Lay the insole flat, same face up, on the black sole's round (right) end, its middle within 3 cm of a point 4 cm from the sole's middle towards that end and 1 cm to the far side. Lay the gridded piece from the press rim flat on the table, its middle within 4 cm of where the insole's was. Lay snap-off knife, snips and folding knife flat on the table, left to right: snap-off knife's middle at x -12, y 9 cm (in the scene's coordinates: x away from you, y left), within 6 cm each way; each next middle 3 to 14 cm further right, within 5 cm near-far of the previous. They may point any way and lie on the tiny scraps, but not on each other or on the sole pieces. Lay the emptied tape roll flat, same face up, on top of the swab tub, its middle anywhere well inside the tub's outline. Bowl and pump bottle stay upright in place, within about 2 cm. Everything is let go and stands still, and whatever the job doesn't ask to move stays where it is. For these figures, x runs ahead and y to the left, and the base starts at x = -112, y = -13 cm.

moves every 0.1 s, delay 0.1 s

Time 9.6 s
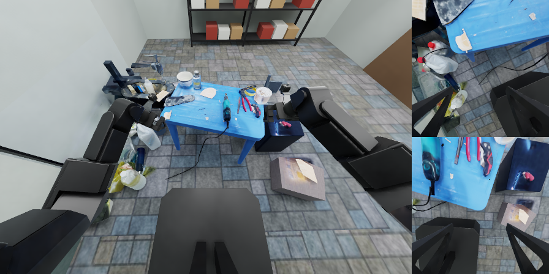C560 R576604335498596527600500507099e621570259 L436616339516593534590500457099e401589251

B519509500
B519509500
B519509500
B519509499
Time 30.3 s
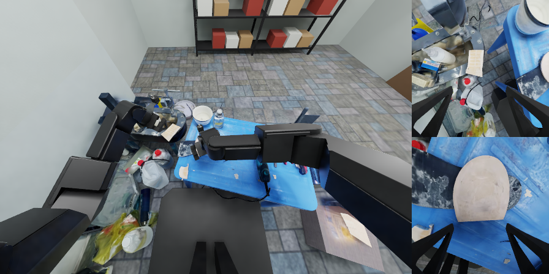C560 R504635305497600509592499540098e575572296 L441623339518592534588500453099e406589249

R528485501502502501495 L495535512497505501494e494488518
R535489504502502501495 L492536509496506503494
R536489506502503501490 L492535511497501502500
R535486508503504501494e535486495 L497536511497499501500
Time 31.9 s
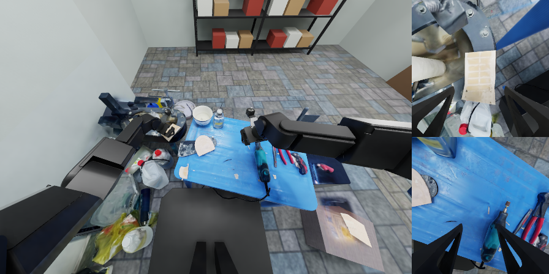C560 R554618315497598519597498525063e621553281 L442656351519594530585500447093e413586265

R535489504502504501492 L502500500
R535490503502504501495
R536490504502505501492e524490471
R536490504502504501495e522490472
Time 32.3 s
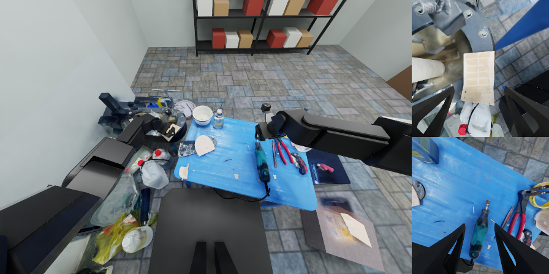C560 R566614317497598522598499521054e630547273 L442656351519594530585499447093e414586265

R535491504502505500493
R532492505501505500495
R525494504501503500500
R517497502501503500500
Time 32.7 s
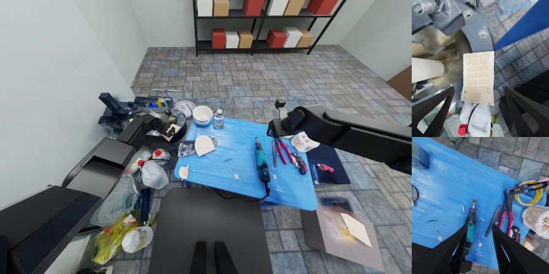C560 R578610319496597524598500517045e637543264 L443656351519594530585499447093e414586265

R515497501501503500495
R513497501500502500495
R516496501
R515497502
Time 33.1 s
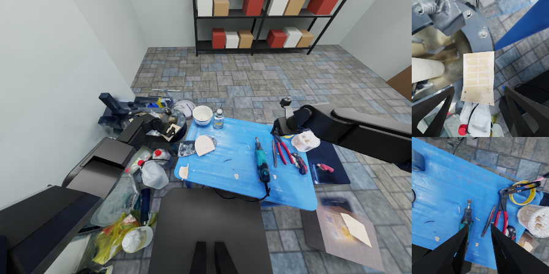C560 R582610319496597525599500516040e639541262 L443656351519594530585499447093e414586265

R513496502501502500500
R513496502502503500500
R513496501
R512498499
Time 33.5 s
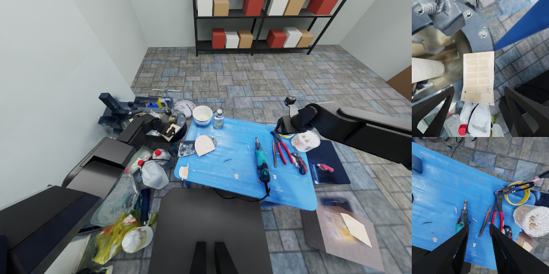C560 R585608320496596526599500514040e640539260 L443656351519594530585499447093e414586265

R509499499
R506499500
R504499499
R504499499
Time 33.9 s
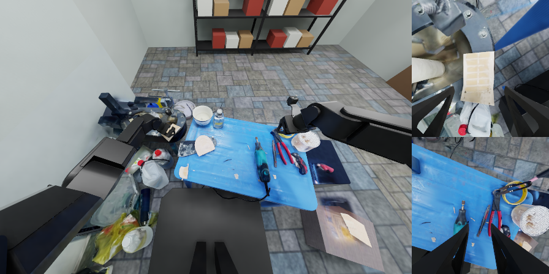C560 R587608320496596526599500514040e641538259 L443656351519594530585499447093e414586265

R504499499
R504500499
R503500499
R502500499
hold
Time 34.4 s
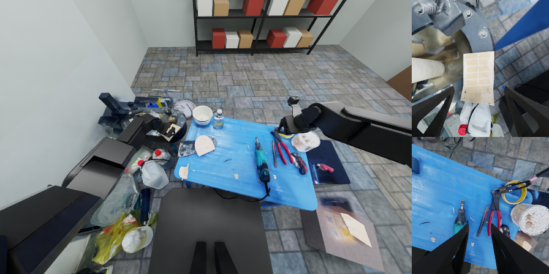C560 R587608320497596526599500513040e641538258 L443656351519594530585499447093e414586265

hold
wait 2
L501508503
L502517506
L502521505
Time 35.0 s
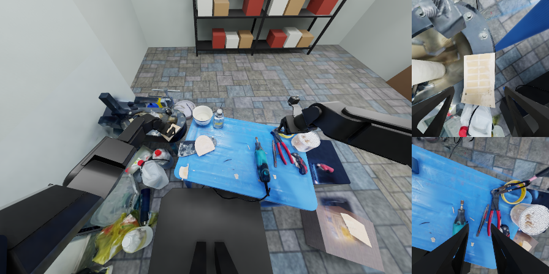C560 R588608320497596526599500513040e641538258 L443657352519593531585500447093e415586267

L500522501
L497516499
L497512497
L497506498499499501495
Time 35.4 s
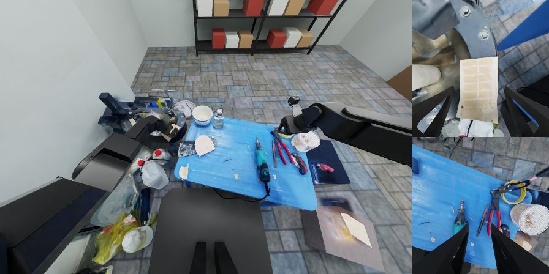C560 R588608320497596526599500513040e641538258 L444663354519593530585500447093e418585271

L498503498499500501495
L499502499500500500490
L499502499500500500490
L498502499499500500490
